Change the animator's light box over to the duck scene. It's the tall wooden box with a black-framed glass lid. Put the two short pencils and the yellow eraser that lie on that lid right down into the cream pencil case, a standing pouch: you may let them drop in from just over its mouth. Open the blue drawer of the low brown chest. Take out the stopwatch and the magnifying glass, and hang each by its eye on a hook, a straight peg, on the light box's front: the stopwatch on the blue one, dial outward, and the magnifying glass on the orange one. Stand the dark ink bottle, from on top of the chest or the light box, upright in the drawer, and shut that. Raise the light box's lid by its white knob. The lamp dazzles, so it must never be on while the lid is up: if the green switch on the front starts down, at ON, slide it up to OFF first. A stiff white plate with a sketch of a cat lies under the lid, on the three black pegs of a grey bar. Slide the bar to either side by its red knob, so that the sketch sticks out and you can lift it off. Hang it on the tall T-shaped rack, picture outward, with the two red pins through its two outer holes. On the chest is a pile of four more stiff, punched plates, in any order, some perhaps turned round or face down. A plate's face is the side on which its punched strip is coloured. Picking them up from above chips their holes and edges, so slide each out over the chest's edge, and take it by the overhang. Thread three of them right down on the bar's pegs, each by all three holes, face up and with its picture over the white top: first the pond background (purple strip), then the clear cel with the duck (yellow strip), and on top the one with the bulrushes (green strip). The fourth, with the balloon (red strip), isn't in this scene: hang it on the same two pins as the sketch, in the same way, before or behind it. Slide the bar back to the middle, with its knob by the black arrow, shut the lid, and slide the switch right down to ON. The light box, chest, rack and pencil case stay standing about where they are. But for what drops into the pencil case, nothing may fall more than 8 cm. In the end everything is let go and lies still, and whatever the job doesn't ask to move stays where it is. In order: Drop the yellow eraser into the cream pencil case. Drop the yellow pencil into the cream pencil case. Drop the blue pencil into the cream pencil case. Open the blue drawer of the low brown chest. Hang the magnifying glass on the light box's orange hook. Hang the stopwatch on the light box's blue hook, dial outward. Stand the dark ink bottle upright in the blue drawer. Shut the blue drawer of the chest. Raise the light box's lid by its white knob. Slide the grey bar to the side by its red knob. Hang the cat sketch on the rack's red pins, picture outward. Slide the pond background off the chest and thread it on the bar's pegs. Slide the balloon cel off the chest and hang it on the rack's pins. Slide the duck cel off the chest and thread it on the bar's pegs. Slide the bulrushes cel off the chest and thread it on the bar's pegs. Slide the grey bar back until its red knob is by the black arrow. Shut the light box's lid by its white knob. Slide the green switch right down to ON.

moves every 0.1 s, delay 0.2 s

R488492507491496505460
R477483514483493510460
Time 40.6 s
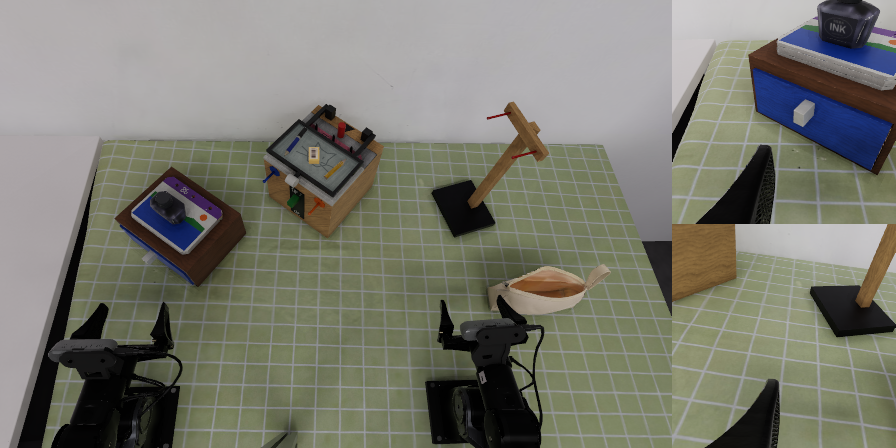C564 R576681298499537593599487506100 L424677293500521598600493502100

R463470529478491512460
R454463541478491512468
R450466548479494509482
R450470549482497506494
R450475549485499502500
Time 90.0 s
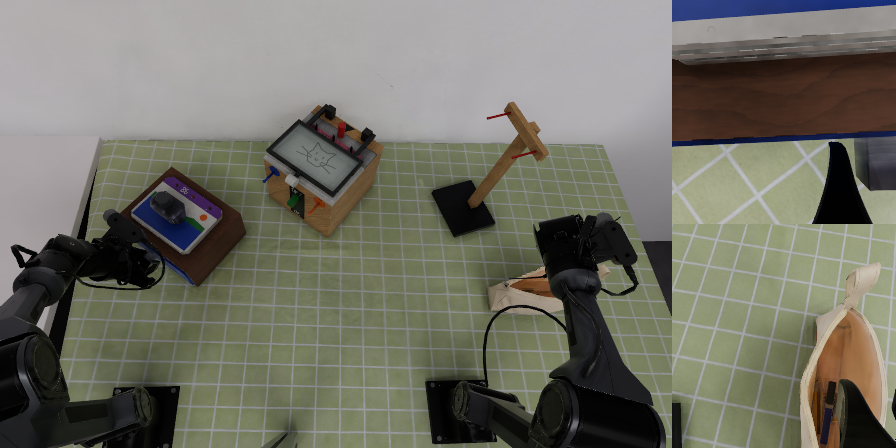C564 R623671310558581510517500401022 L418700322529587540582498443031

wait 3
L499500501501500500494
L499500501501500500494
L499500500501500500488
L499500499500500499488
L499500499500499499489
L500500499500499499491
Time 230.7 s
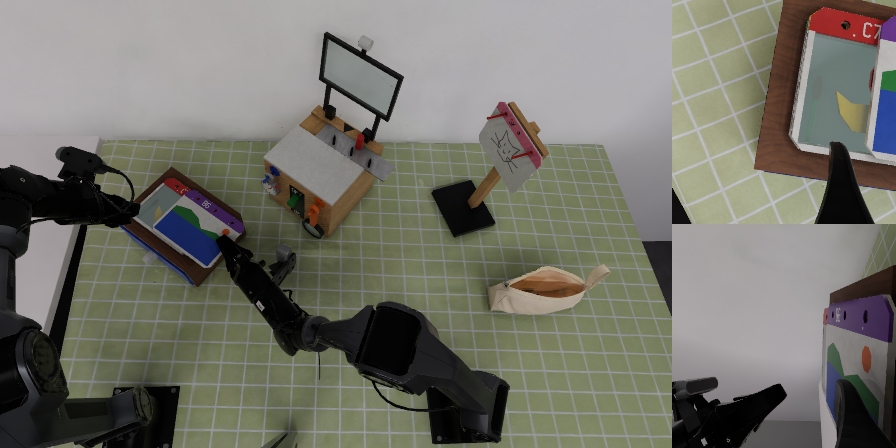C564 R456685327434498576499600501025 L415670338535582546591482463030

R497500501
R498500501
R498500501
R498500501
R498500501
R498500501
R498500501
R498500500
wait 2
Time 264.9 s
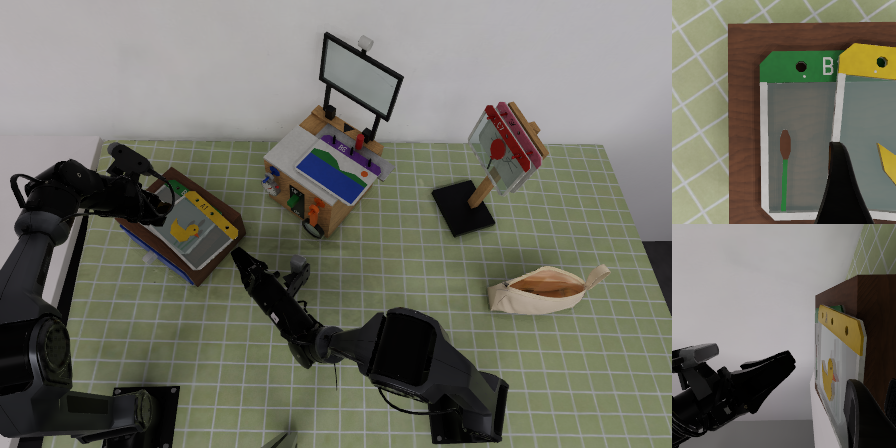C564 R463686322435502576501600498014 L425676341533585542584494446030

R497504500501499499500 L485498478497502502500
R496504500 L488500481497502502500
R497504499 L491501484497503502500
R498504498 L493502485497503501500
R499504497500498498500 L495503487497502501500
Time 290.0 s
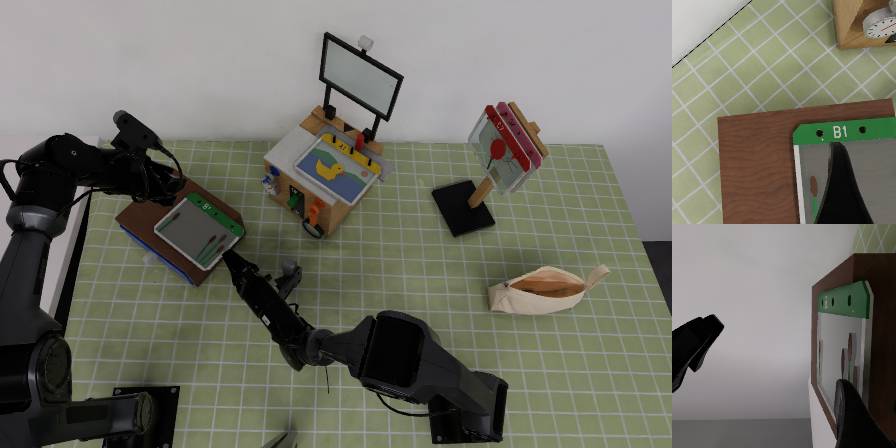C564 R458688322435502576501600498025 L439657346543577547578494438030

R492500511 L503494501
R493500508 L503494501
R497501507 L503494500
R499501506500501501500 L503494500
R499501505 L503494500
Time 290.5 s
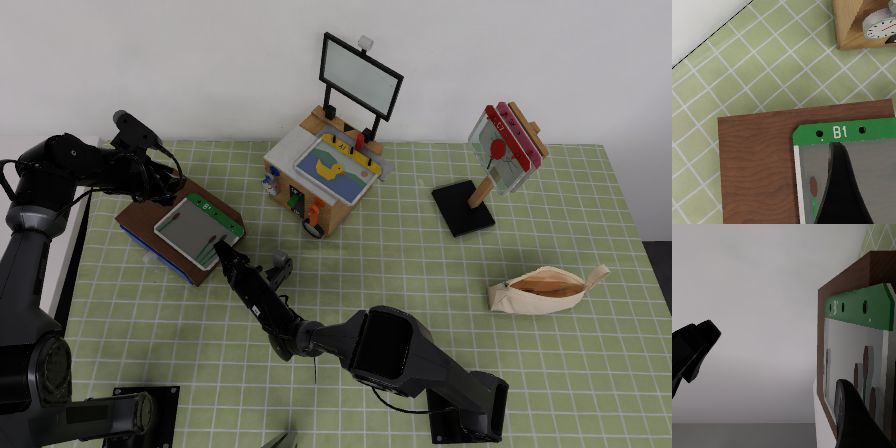C564 R454688326436500576500600499025 L439657346543577547578494438030

R499500504 L503494500
R499499503 L503494500
R500498502 L503495501
L502497501
L501499500
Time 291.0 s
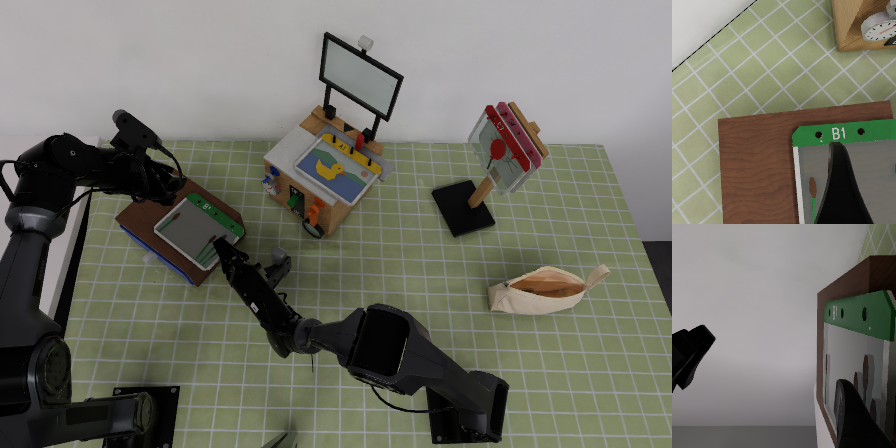C564 R454688327436500577499600499025 L439656346544576548578495438030

hold
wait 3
R500499500500501500475
R500499500500501500475
R500500500500500500489
R500502499
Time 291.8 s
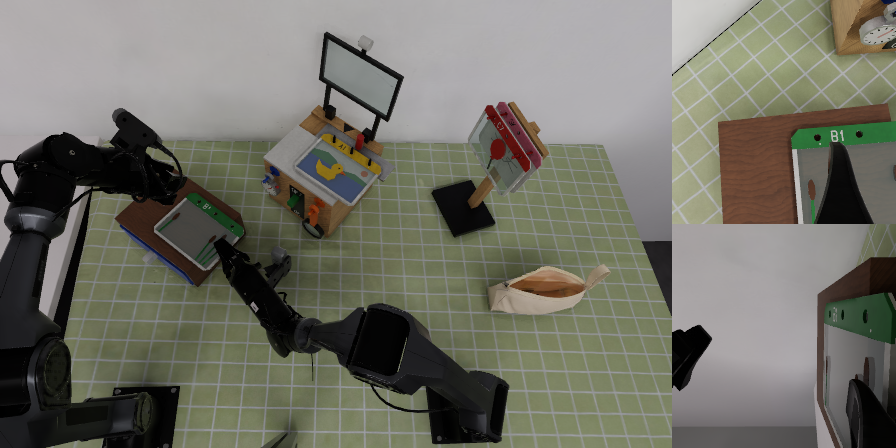C564 R454688327436500577499600500004 L440655346544576548578495438030

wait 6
R504491500
R507482501500499499496
R525470503500496498496
R542459506501493497496
R556450509501493499496
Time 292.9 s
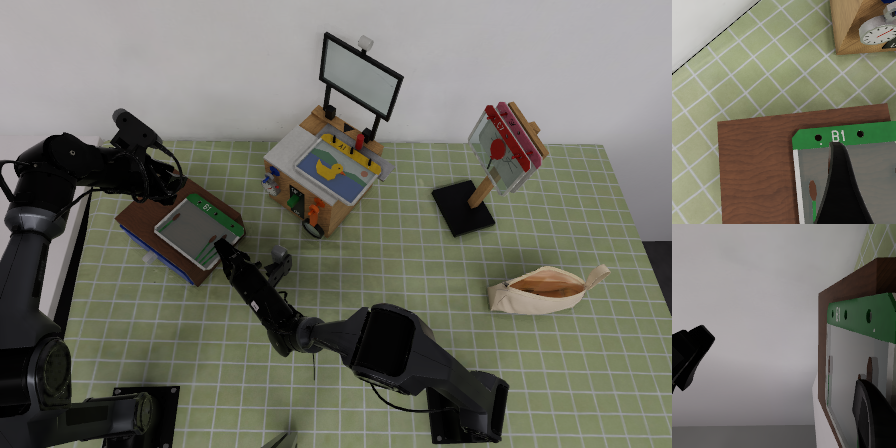C564 R456686327435504576502600497004 L440655346544576548578494438030

R561447509502493501496
R564449508502495503496
R566453507503497504496
R567457511503499504496
R567459514503501505496
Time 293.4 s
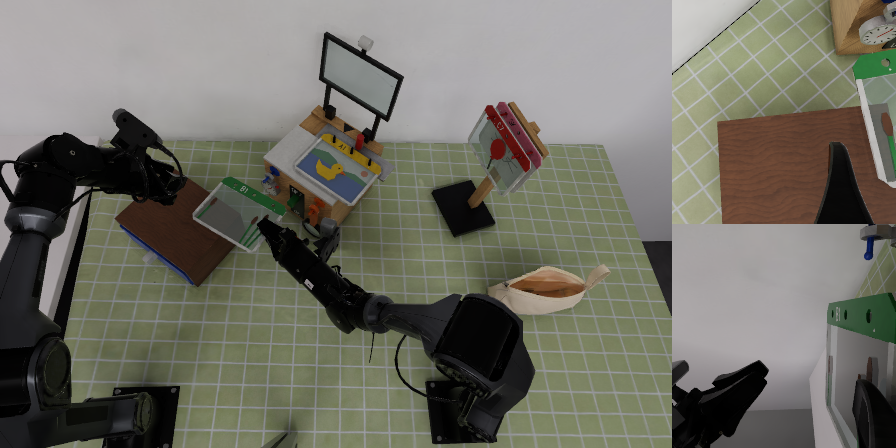C564 R482669332430506571505600496004 L440655346544576548578494438030

R563464521503503504496
R558468527504504504496
R548474530504504503496
R541479531504504503496
R531482529504503502496
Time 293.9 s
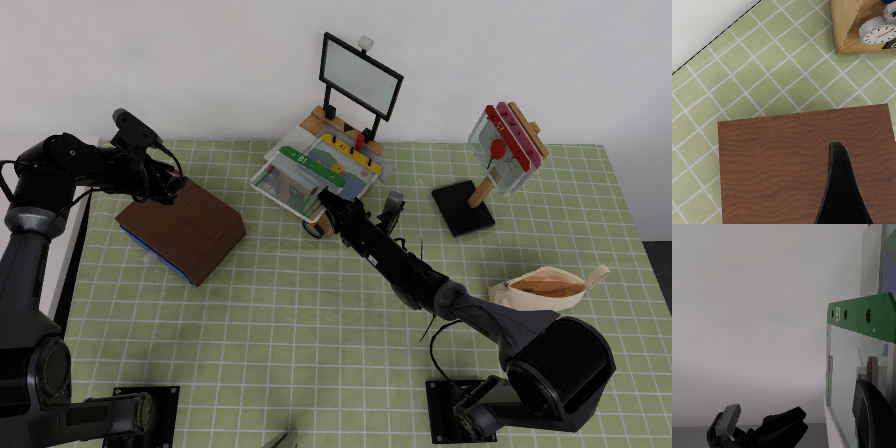C564 R509658343434504575502600497004 L440655346544576548578495438030

R525482528504503502496
R518491522503502502496
R515499518503501502496
R510503512503500502496
R506502507504499503496
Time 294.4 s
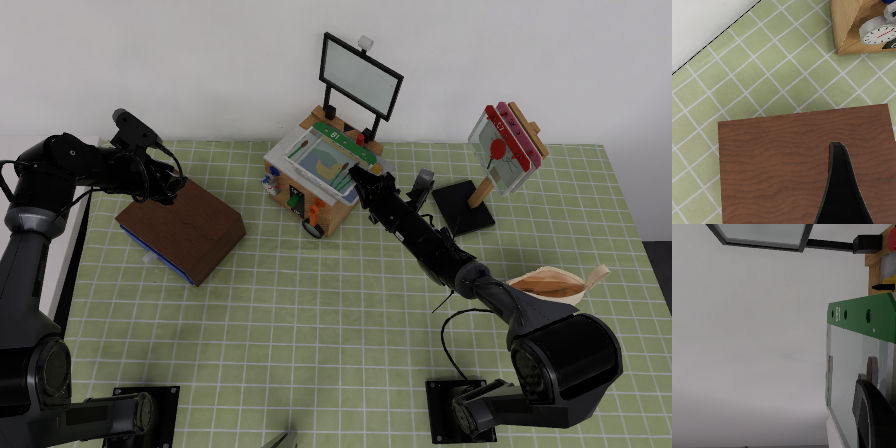C564 R520658354439504579502600496004 L440655346544576548578495438030

R503498504504498503496
R502496502505499503496
R501495501504499503496
R501494500504499503496
R502494500504499503496
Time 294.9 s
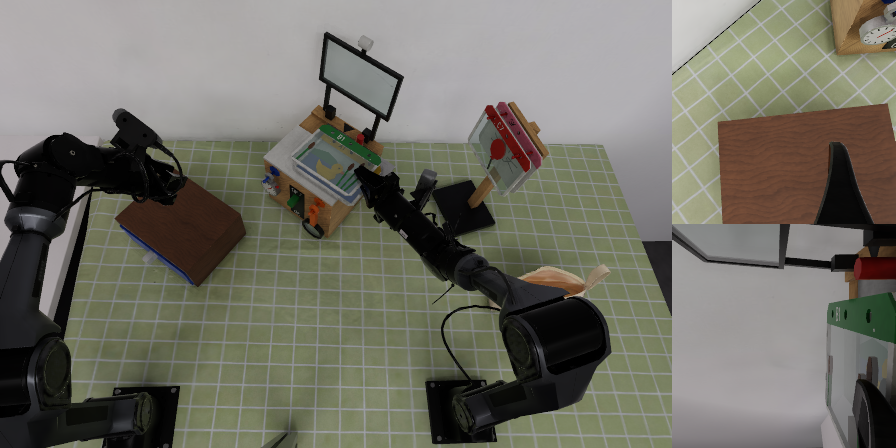C564 R522662356438504579502600496004 L440655346544576548578495438030

R501494499504499502496
R500493499504499502496
R500493499504499502496
R500492499504499502496
R500492499503499502496
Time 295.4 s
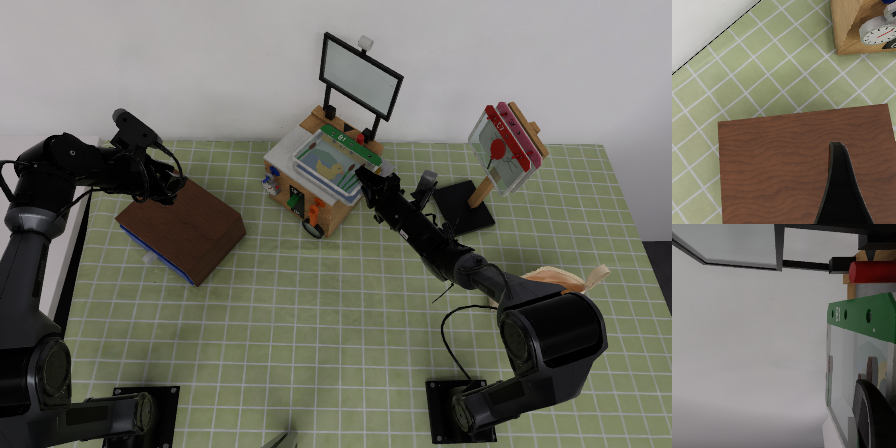C564 R522663357439503579501600497004 L440655346544576548578495438030

R500491498503499502496
R499492498503499502496
R500491499503500502496
R500491499503500502496
R499492499503499502496
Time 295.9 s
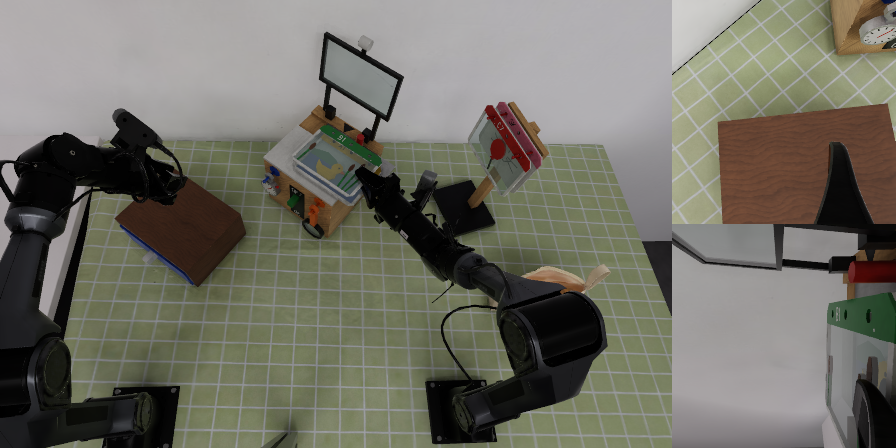C564 R522663357438503579502600497004 L440655346544576548578495438030

R499492498503499502496
R499491498503499502496
R500491499503500502496
R500492499503500502496
R500492499503500502496
R499492498503499502496
R499491499503499502496
R499491499503499502496
R500491499503500502496
R500491499503500502496
R500491499503499502496
R499491499503499502496
R499492499503499502496
R500491499503500502496
R500491499503500502496
R500491499503500502496
R501493499504499502496
R502496499505499502496
R502496499505499502496
R502496499505499503496
R501494499505498503496
R501493499505498502496
R501492499504499502496
R500492499504499502496
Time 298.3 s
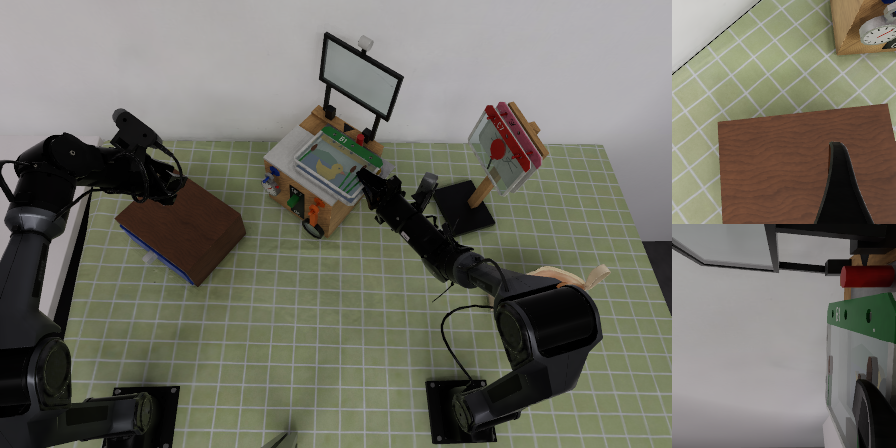C564 R523664357438502578501600499004 L440655346544576548578495438030

R500492499504499502496
R500491499504499502496
R500491499504499502496
R500491499503499502496
R499491498504499502496
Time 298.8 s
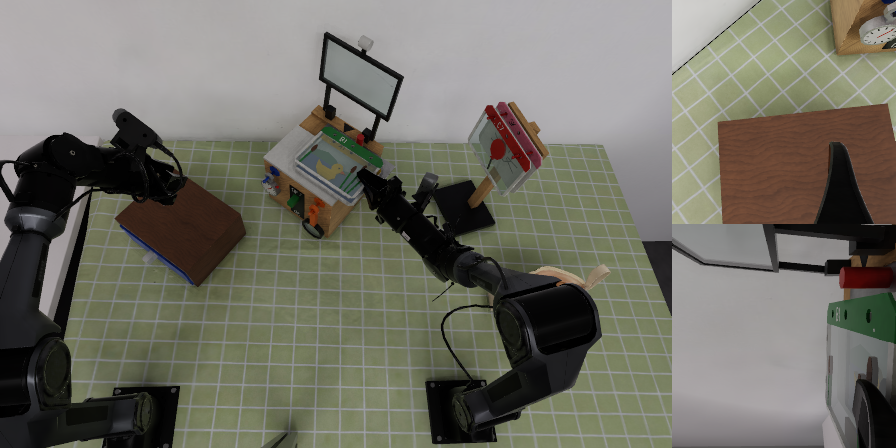C564 R524665357438502578501600499004 L440655346544576548578495438030

R499491499504499502496
R500491499503500502496
R499491499503499502496
R499491498503499502496
R499491498503499502496
R500491499503500502496
R500491499503500502496
R499491499503499502496
R499491498503499502496
R499491498503499502496
R500491499503500502496
R500491499503500502496
R499491499503499502496
R499491499503499502496
R499491498503499502496
R500491499503500502496
R500491499503500502496
R499491499503499502496
R499494499504499502496
R499497499504499503496
R500497499504499503496
R500497498504499503496
R500497498504500502496
R500497498504500502496
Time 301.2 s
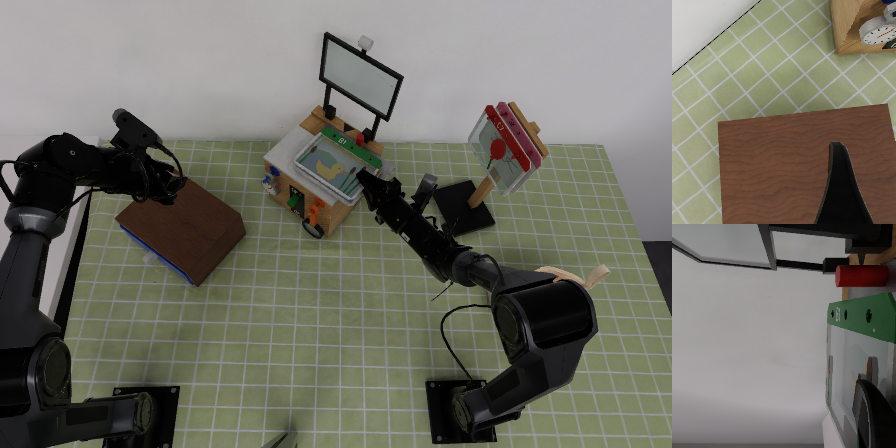C564 R523666357437500578500600500004 L440655346544576548578495438030

R499497499504500502496
R499497499503500502496
R499497499
R500497499
R500497499
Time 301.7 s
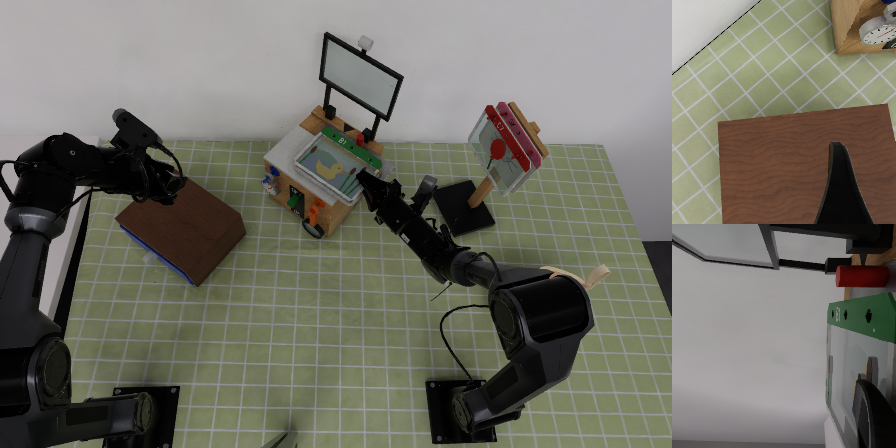C564 R523666357437498578500600502004 L440655346544576548578495438030

R500497499
R499497499
R499497499
R500497499
R500497499
R500497499
R499497499
R499497499
R500497499
R500497499
R500497499
R499497499
R500497499
R500497499
R500497499
R499497499
R499497499
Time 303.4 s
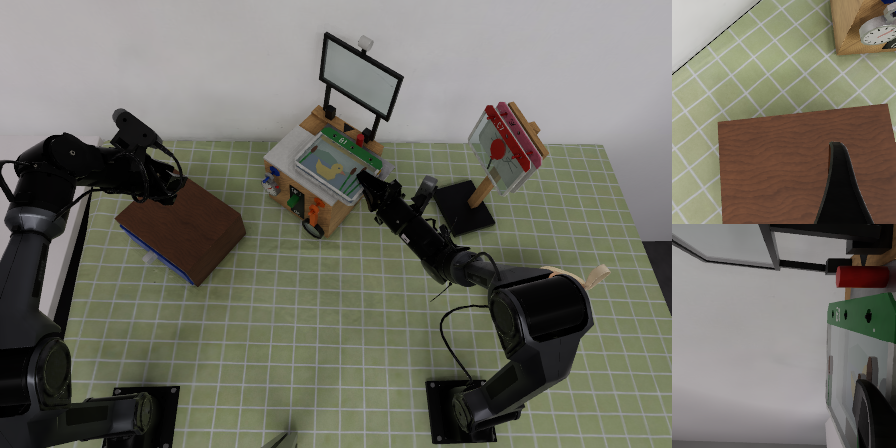C564 R524666357437498578499600502004 L440655346544576548578495438030

R499497499
R500497500
R500497500
R500497500
R499498500
R499499500
R499500500
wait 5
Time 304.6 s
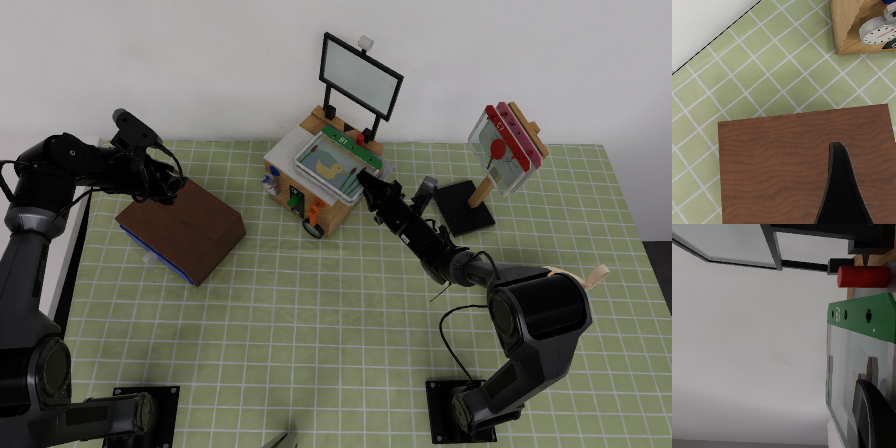C564 R523666357437496578499600503004 L440655346544576548578495438030

R499502499
R500502499
R499503500
R499504500
R499504499
R499504499
R500504500
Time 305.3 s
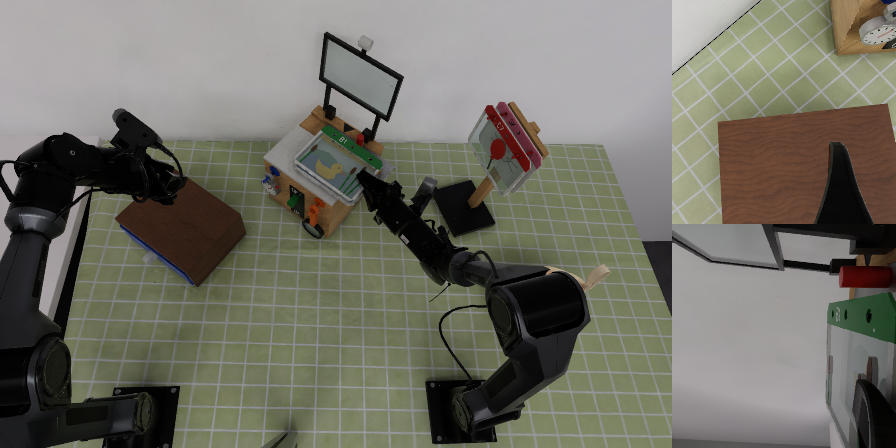C564 R523666357437495578498600504004 L440655346544576548578495438030

R499504499
R499504499
R500504500
R499504499
R499504499
R500504500
R499504499
R499504499
R499504499
R499504499
R499504499
R499504499
R500504500
R500504500
R500503500
R500503500
R500503500
R500503500
R500504500
R500503500
R500503500
R500503500
R500504500
R500504500498499499496
R500505500
R500505500
R499505499
R499505499
R499505500
R499505499
R499505499
R499505499
R499505500
R499505500
R499505500
R499505500
R499505500
R499505500
R499505500
R499504500
R499504500
R500504500
R500504500
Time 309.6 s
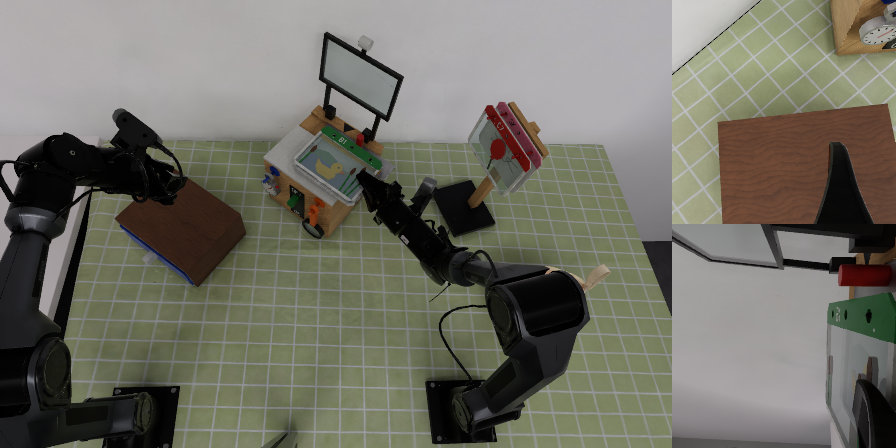C564 R523666357437495577497600504004 L440655346544576548578495438030

R500504500
R500504500
R500504500
R500504500
R500504500
R500503500
R500503500
R500503500499500499514 L519499506
R500503500499500499511 L537499511501499499500
R504502495499500499507 L556499518502497498500
R508503489 L565500523504496497500
R513504482 L570502525505496497500
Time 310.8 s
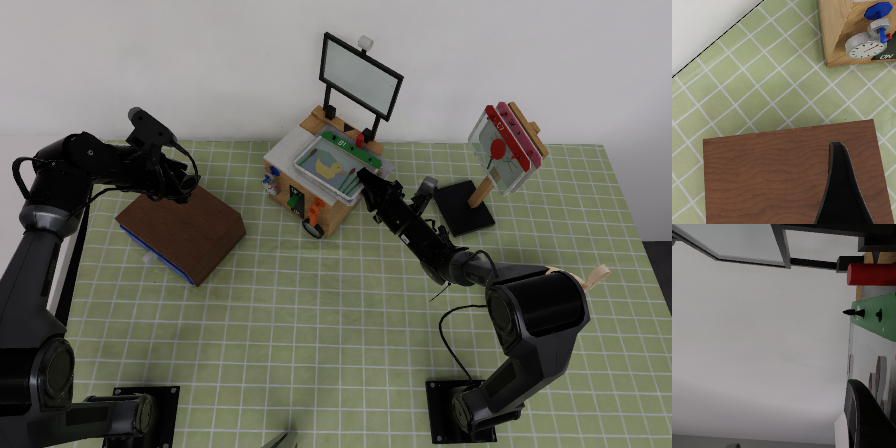C564 R523665357437493577496600506013 L451655348545575549578494437030

R518505477 L571503526507496497500
R518503478 L571503526508496497500
R517500480 L571502527510496496500
R515498484 L569501526511497495500
R513488488504501502500 L567500525512498495500
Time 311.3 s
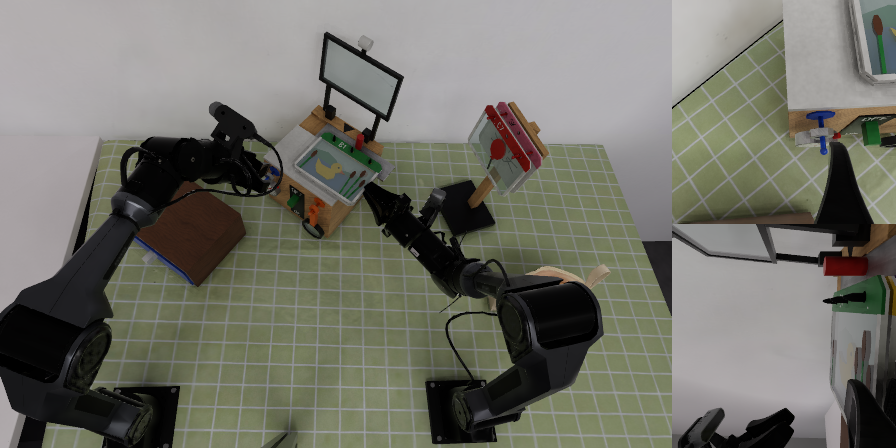C564 R528671349436501576501600499013 L482657357546569556579496439030

R511483492506501503500 L560499523511498494500
R510483493506501503500 L555499520511498494500
R508483496506501503500 L546498517510499494500
R507484497506501504500 L540498515509500494500
R507484498506501504500 L532498514507500495500
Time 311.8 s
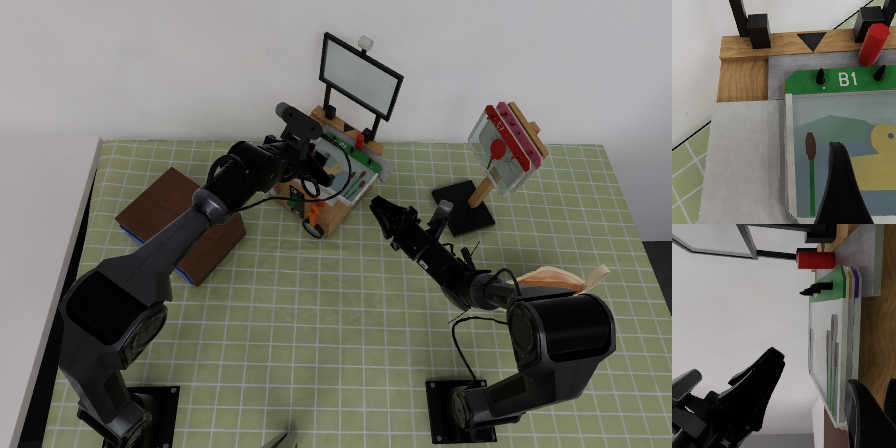C564 R531671345435504576503600497013 L505658364549558565580498440030

R507484498506502504500 L526499514506500496500
R506484499506502504500 L519501513504500498500
R505483501506501504500 L515502513503500499500
R504483501506501504500 L510502511
R504483502506501504500 L507503510
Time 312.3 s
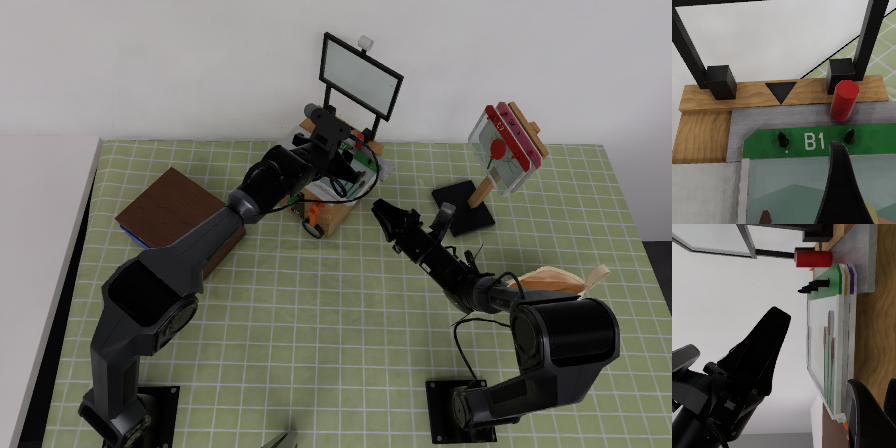C564 R532671343435505576503600497013 L517660369553551568580498440030

R504483502506501504500 L505503508
R504483502506502504500 L503502506
R504483502507502504500 L502502505
R504483502507502504500 L502501504
R504483502507501504500 L501501503
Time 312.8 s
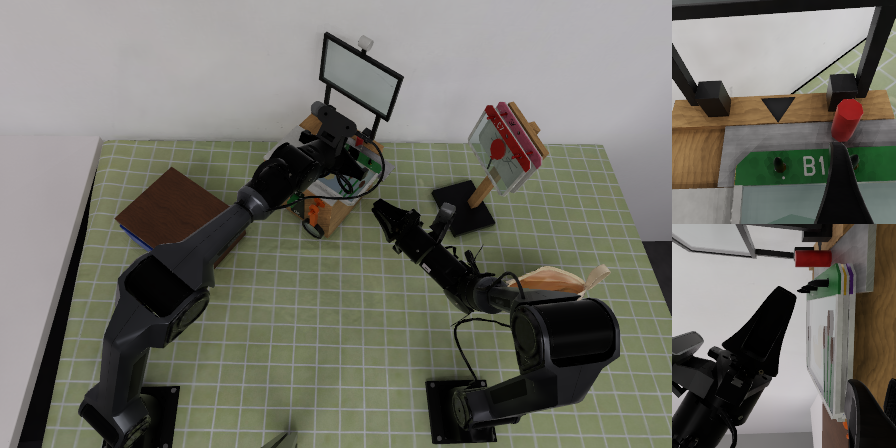C564 R532672343435505576503600496013 L520661372553550569580498440030

R504483502507501504500 L500501502
R504485502506501504500
R503489501505500503500
R502493501504500502500
R501496501503500502500
